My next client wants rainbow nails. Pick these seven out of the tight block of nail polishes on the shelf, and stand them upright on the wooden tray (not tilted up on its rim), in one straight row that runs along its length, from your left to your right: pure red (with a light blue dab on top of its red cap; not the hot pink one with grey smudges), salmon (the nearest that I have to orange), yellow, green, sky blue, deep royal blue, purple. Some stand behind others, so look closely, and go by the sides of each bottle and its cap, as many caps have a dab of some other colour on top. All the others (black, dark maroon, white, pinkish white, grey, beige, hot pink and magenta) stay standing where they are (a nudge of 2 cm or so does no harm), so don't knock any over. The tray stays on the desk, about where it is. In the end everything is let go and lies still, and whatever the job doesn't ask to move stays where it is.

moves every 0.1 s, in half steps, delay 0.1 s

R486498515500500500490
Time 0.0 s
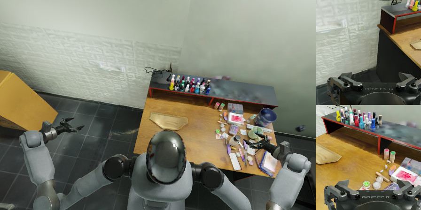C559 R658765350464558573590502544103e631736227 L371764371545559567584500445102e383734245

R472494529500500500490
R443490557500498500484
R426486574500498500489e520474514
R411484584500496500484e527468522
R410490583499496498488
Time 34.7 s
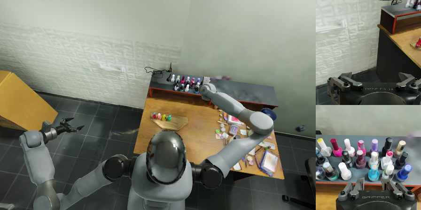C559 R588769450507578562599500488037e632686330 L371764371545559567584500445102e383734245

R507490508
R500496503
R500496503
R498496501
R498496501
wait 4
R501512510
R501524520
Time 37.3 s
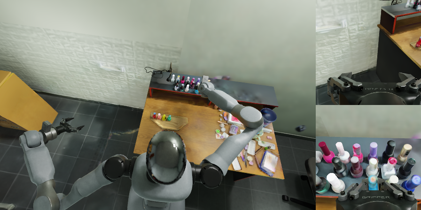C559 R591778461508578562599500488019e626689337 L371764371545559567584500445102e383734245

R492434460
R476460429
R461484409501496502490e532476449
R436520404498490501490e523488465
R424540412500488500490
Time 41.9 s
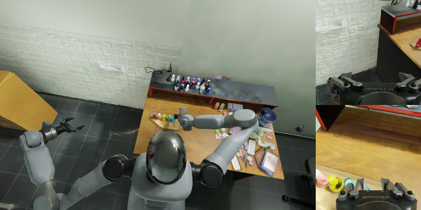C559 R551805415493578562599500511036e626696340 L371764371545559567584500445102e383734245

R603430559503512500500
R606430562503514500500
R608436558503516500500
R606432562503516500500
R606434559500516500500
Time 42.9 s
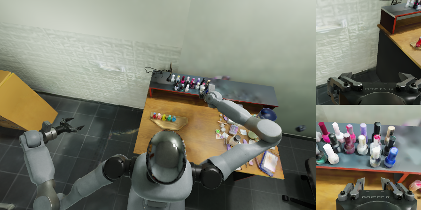C559 R601774441507579561599499490036e639687320 L371764371545559567584500445102e383734245

R572452541503506500500
R550466528
R519484513e493480501
R507490508e493482501
hold
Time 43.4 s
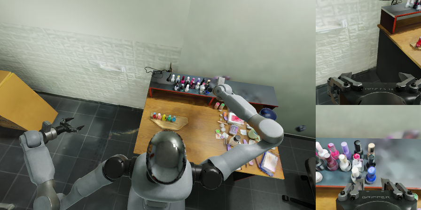C559 R611768447508578562599500487036e638685319 L371764371545559567584500445102e383734245

hold
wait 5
R501512510
R503524519
R505544530
R507554539
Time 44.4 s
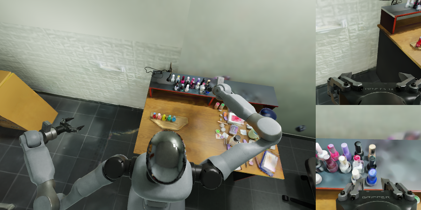C559 R611771451508577563599500488036e636685323 L371764371545559567584500445102e383734245

R507550533e473502542
R508540528e476498534
R508526519
R506522516
R504514507500500500464
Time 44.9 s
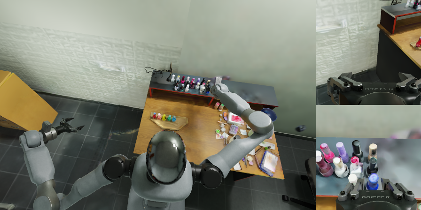C559 R612780458508578562599500487036e632686330 L371764371545559567584500445102e383734245

R501506502500500500464
R502502499500500500475
R502502499500500500479
R502502499500500500479
R502502499500500500479
R502480499
R500456497
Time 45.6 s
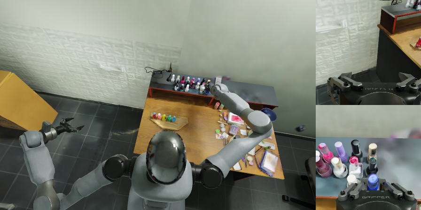C559 R613780458508578562599500488022e632685329 L371764371545559567584500445102e383734245

R495438473e507458468
R490436448e515454447
R472468418
R455498404500496500490
R419534406498490501490
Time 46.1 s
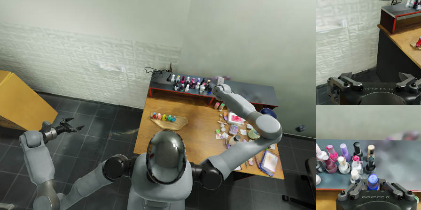C559 R609770444508577563599500487022e635680321 L371764371545559567584500445102e383734245

R404548419498488501490
R392558427497486500490
R394562432497486500490
R391566435497484500490
R391566435497484500490
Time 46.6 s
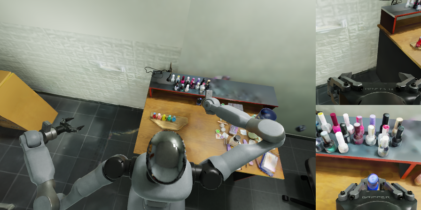C559 R585783428502577563600500497022e636682320 L371764371545559567584500445102e383734245

R391564435497486500490
R390562436500486500490
R394568438500486500490
R398576437497488500490
R420586450497492500490
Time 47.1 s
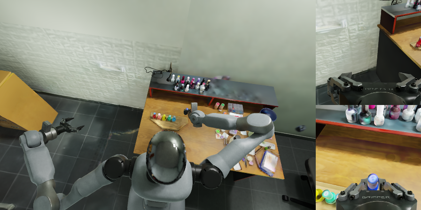C559 R561799413496577564600500507022e630687332 L371764371545559567584500445102e383734245

R439594463497494500490
R470578478e478556542
R491556492e490544522
R498524501
R500506503
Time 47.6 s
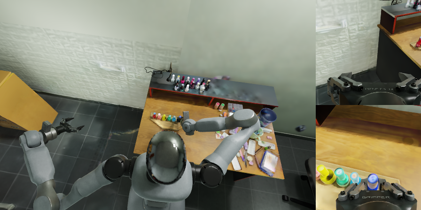C559 R553815408494578562600500509022e624696342 L371764371545559567584500445102e383734245

R497498503
R497498503
R497498503
R497498503
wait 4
R501512502
R501526502
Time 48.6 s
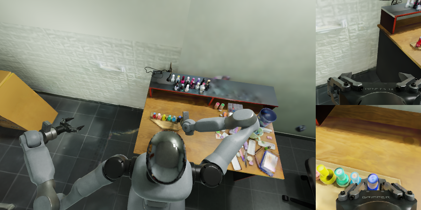C559 R553815409494578563600500509022e624697343 L371764371545559567584500445102e383734245

R502528499
R502526496
R502514499500500500516
R502506499500500500516
R502502499500500500514
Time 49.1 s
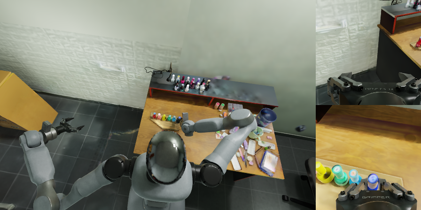C559 R553819409494577563600500509032e623700344 L371764371545559567584500445102e383734245

R500504497498500501505
R500504497
R503502497
R503502497
R502478499
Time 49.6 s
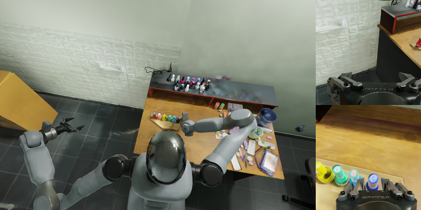C559 R553820409494578563600500509036e624698343 L371764371545559567584500445102e383734245

R500454500
R515418524
R531396542503502500500
R553392568503506500500
R561402577503508500500
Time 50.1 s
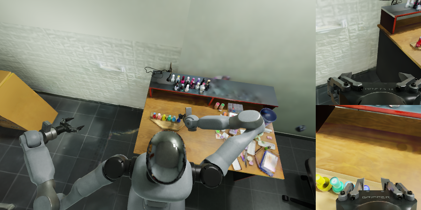C559 R559803414495579561600500508036e628690336 L371764371545559567584500445102e383734245

R573404588506512500500e526474457
R571406586504512502500e520480465
R571408586504512502500
R573406591503514500500
R571410592503514500500
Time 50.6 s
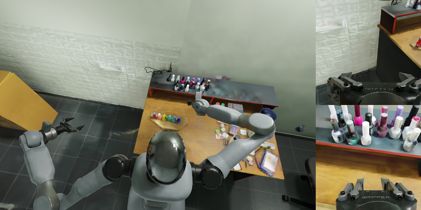C559 R577782434501579561600500498036e631683329 L371764371545559567584500445102e383734245

R568410597504512499500
R561428608503512500500
R553440620503512500500
R542464622503510500500
R529484620503506500500
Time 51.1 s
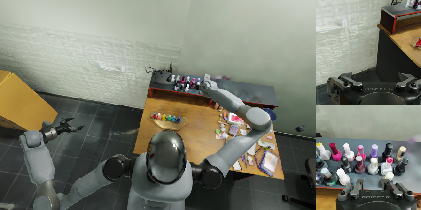C559 R591767460507578562599500489036e625680335 L371764371545559567584500445102e383734245

R519496589
R512496561
R506496529
R499496511e487492506
R497498503e491490502
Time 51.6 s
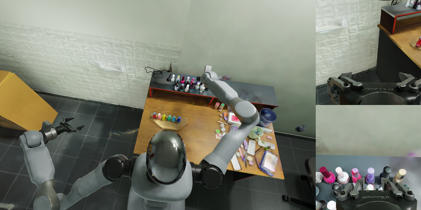C559 R593767473507578562599500488036e617683344 L371764371545559567584500445102e383734245

R498496501
R498496501
R498496501
hold
hold
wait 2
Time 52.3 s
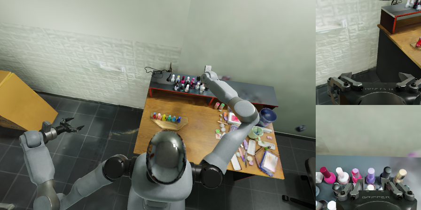C559 R593767473508578562599500488036e615683345 L371764371545559567584500445102e383734245

hold
R499512508
R500526518
R505546530
R507556539
R510550533e465524533
R511538528e467516526
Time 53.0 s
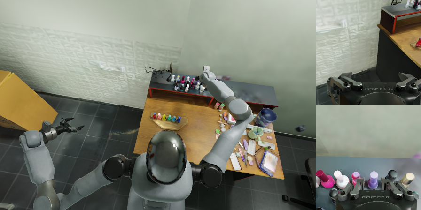C559 R593776480506578562599501489036e611687349 L371764371545559567584500445102e383734245

R511524519
R509522516
R507516508500502500464
R504508502499502498464
R504502499499500498474
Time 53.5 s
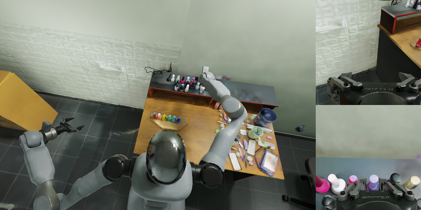C559 R594779483508578563599500488019e607690353 L371764371545559567584500445102e383734245

R502502499500500500482
R504502499500500500482
R504504499500500500482
R504478499
R504456499
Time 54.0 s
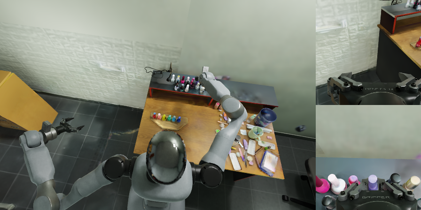C559 R594779483507578562599500488019e607688352 L371764371545559567584500445102e383734245

R501410502
R498382501
R493384482
R493404461e519434455
R482448415500496500490e543436434
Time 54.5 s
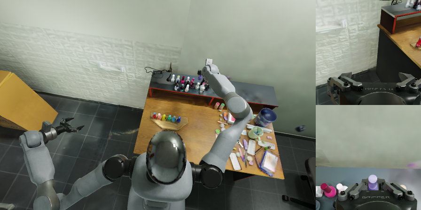C559 R594756479507578562599501487019e611678345 L371764371545559567584500445102e383734245

R477474388499492498490
R472502366497490500490
R469510366498490501490
R459536372498490501490
R452558383500490500490
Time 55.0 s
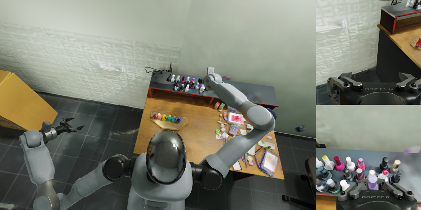C559 R589754451504577563600500493019e624669328 L371764371545559567584500445102e383734245

R444584395497490500490
R445592405497490500490
R446598412497490500490
R446604409497490500490
R446602409498492501490
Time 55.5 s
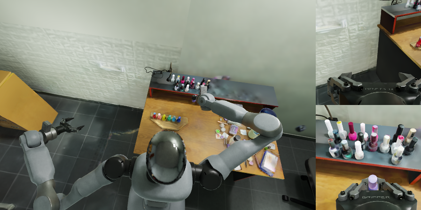C559 R576776429500577564600499500019e630674323 L371764371545559567584500445102e383734245

R446602409496492501490e510542521
R448606412496492501490
R449608420498494501490
R461614433
R468616448494496500490
